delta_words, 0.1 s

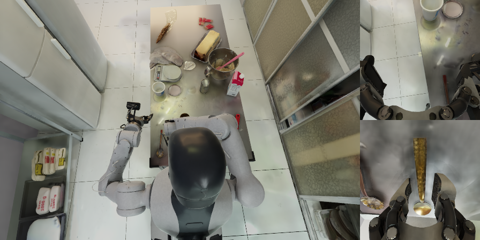R -44 1170 327, 0 100 1, 98 0 18, 36. L -239 949 432, 6 58 81, 100 2 -9, 121. Camera 1182, -1 93 38, 100 1 0

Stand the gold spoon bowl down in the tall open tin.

R right 0 tipaway 0 close 36
